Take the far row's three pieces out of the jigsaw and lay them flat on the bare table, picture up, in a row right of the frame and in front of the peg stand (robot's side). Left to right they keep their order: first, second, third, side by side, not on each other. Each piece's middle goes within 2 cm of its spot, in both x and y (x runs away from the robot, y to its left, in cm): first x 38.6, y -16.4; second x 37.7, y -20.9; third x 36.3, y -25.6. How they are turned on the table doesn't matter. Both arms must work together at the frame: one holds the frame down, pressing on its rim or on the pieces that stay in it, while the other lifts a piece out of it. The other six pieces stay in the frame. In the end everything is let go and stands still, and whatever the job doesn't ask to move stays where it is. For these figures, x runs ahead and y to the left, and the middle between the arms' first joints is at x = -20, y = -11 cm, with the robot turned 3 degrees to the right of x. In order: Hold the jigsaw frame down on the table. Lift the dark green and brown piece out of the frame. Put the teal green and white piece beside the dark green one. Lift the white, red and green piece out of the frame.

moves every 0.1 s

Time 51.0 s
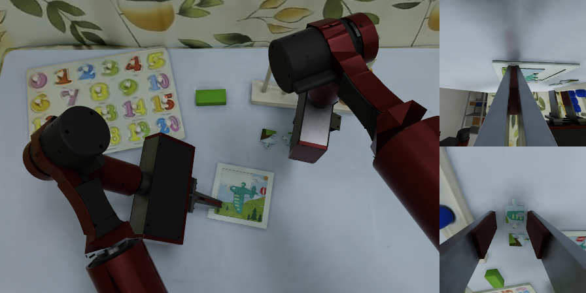C570 R539660313501600503478503403038e561561241 L502663280571570494510498600000e492625220

R488499478499495501500e485486483
R481499461498492501500e475480470
R482502450498491501500e471478462
R488504452499492500500e474481462
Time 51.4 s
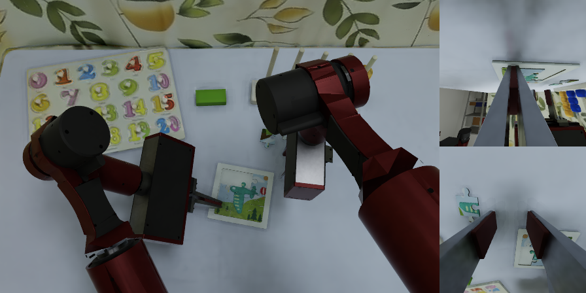C570 R534661295500600500490500401038e552553228 L502663280571570494510498600000e492625220

R494502468500495499500e483489473
R498501488e493496490
hold
hold
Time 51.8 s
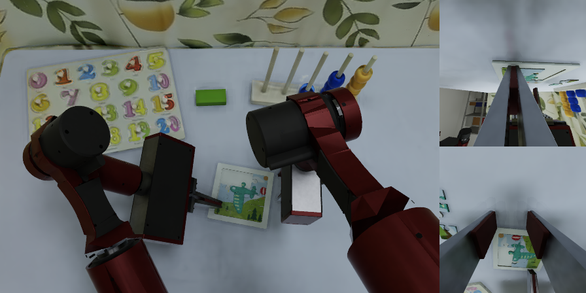C570 R532662288500600499493499400038e548551222 L502663280571570494510498600000e492625220

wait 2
R500504500500500500495
R499507500500500500495
R498508500500500500490
R498507500500500500490
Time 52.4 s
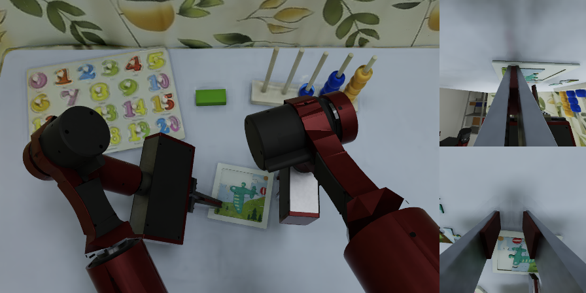C570 R532664288500600499493499400026e548552223 L502663280571570494510498600000e492625220

R497505500500500500490
R497503501500500500490
R497502502500500500490
R496501504500500500492
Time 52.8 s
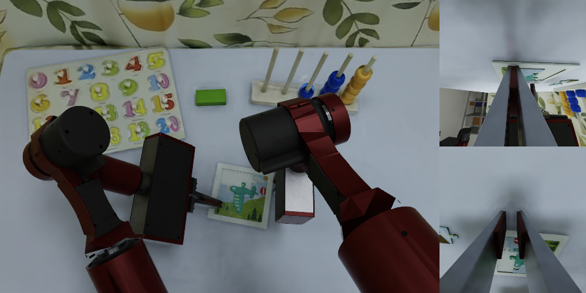C570 R530665289500600500493500400013e548553223 L502663280571570494510498600000e492625220

R496500506500500500494e506500509
R496500507500500500495e507500510
R498500507500500500495
R498500506
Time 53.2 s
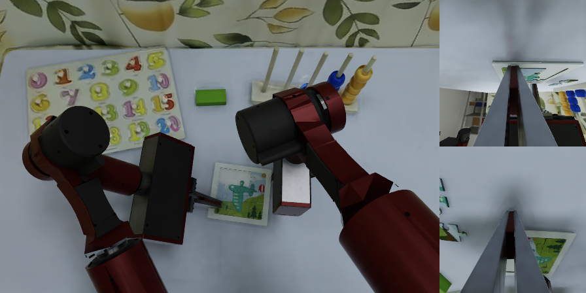C570 R530665292500600500493500400000e550554227 L502663280571570494510498600000e492625220

R497500507
R497500507
R498500506
R498500505500500500505
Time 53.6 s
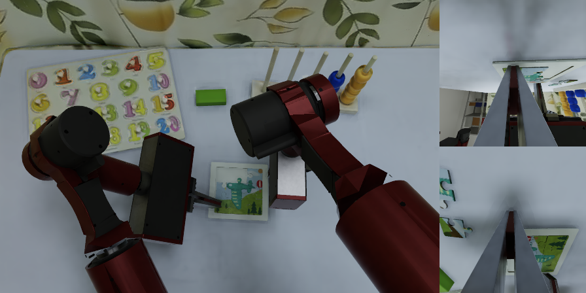C570 R528665295501600500493500400000e551556229 L501663280571570494509498600000e492625221

R498500505
R498501504
R501500502
R504499500
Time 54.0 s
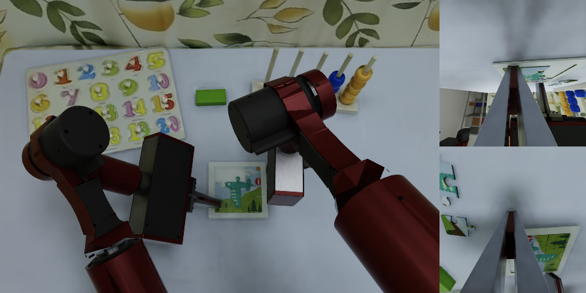C570 R528665296500600500493500400000e552557230 L501663280571570494509498600000e492625221

R503499500
R502497500
R502494500
R502491500
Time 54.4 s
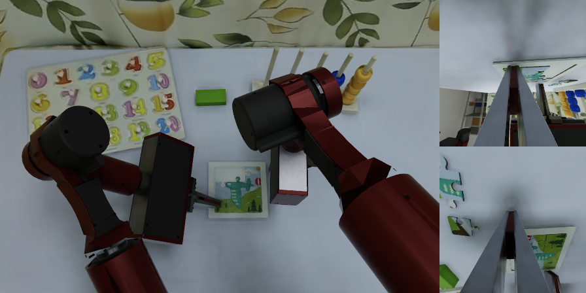C570 R529664296500600500493500400000e552556230 L501663280571570494509498600000e492625221

R501489500
R500494500
hold
hold
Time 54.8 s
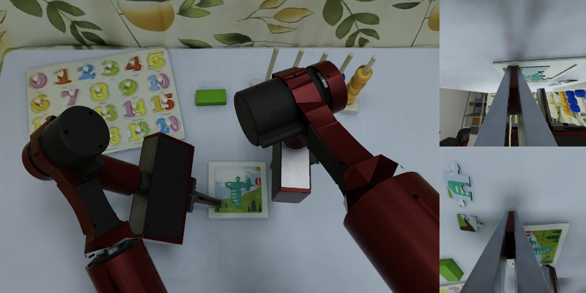C570 R529661296500600500493500400000e552554230 L501663280571570494509498600000e492625221

hold
R495501499500499503500e502499502
R481504499499497511500e505496505
R467504499500495518500e509493508
R462501501501496521500e511490509
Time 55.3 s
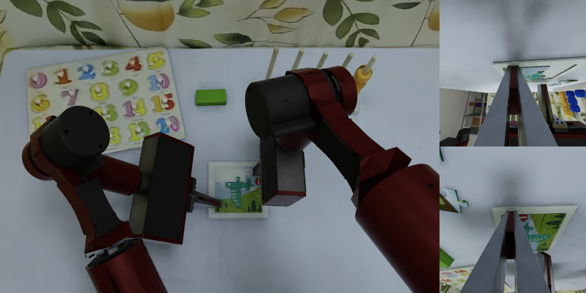C570 R519663295481598498499498400000e554552232 L501663280571570494509498600000e492625221

R466496503502497519500e511491509
R479496504502499512500e507494505
R492498502501500505500e503498502
hold
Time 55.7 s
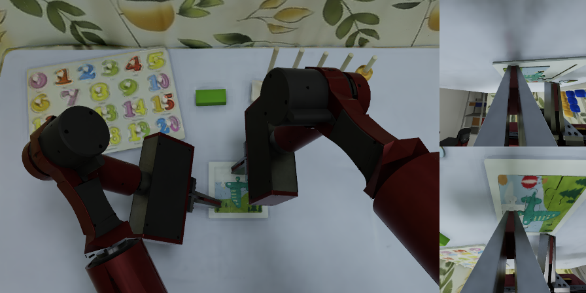C570 R511662295466594499502499400000e557550234 L501663280571570494509498600000e492625221

hold
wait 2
R500502500500501500500
R499505499
R500505499
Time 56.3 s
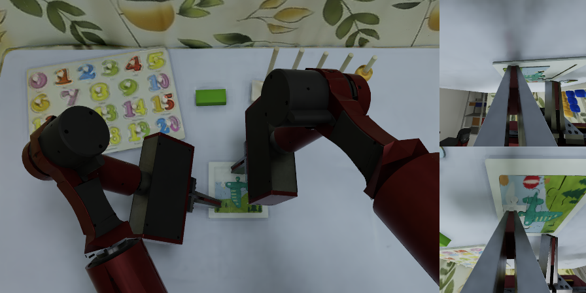C570 R511662295466594500501500400000e557550234 L501663280571570494509498600000e492625221

R500504499
R500503500
R501503500
R502502500
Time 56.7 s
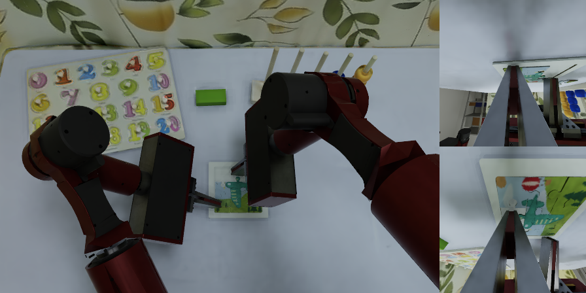C570 R511664295466594499501500400000e557551234 L501663280571570494509498600000e492625221

R503500500
R504500500
R503500500
R502500500
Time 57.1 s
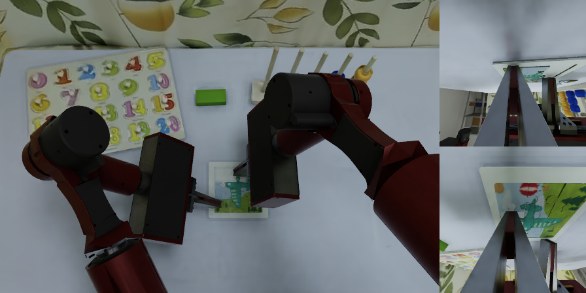C570 R512664295466594499501499400000e557551234 L501663280571570494509498600000e492625221

R502500500
R502500500
R502500500
R502499499
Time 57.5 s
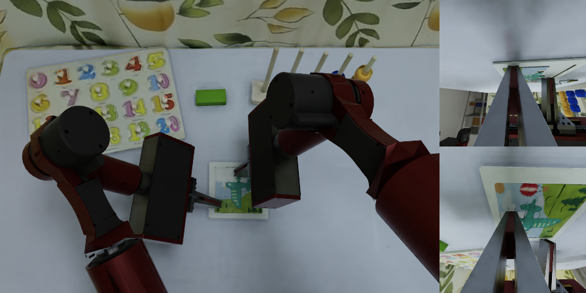C570 R512664295465594499501499400000e557550234 L502663280571570494510498600000e492625221

R502498500
R501498500
R501498500
R501498500
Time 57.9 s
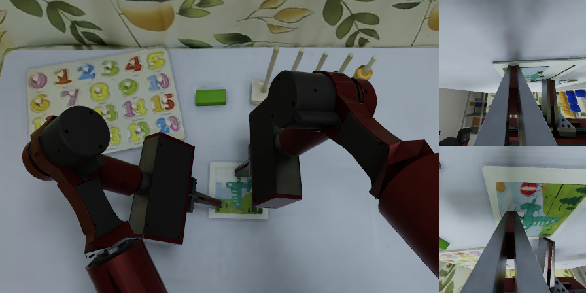C570 R513663295465594499501499400000e557549234 L502663280571570494510498600000e492625221

R501498500
R502498500
R502498500
hold
